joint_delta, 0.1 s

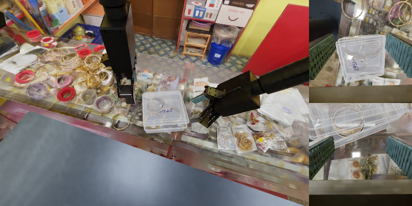R joints 6 48 -100 114 64 -36, 394 -26 52, 0 56 -83, 100 1 0, 73. L joints -37 62 -90 56 -106 4, 333 160 165, -1 -1 -100, 95 33 -1, 71. Torso joints 130. Base. Head 19 57. Camera 108 19 497, 52 17 -84, 32 -95 1

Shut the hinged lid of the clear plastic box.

R499497498496500506501 L500500500500500500501 B500500500 E500500
